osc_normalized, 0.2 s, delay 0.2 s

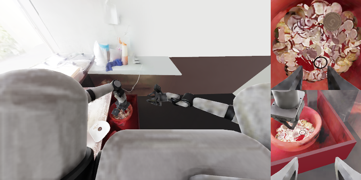R 438 -40 42, 24 87 -42, 97 -26 1, 45. L 414 164 -79, -2 12 -99, 44 89 10, 30. Base. Camera 64 58 513, 70 0 -71, 0 -100 0

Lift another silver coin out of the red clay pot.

[0.000, 0.000, 0.000, 0.000, 0.000, 0.000, -0.02, -0.003, -0.002, -0.047, 0.000, 0.000, 0.000, 0.31, 0.000, 0.000, 0.000]
